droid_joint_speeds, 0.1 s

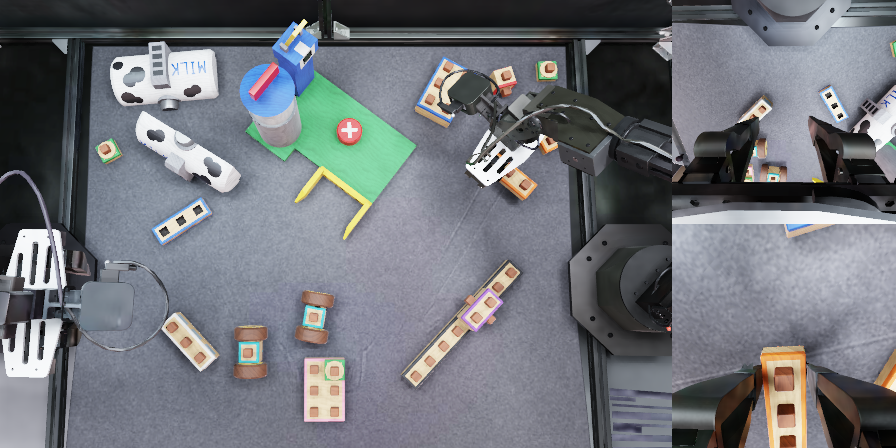R joints -44 -1 38 2 52 -2, 203 -261 38, -2 -1 -100, 72 -70 0, 31. L joints -6 -38 37 0 89 -5, -12 306 201, -1 -4 -100, 100 0 -1, 53. Camera 2 -9 844, 12 0 -99, 0 -100 0

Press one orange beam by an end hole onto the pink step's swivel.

[0.55, -0.17, -0.27, -0.03, 0.45, 1.09, 1.00, 0.00, 0.00, 0.00, 0.00, 0.00, -0.02, 0.00]
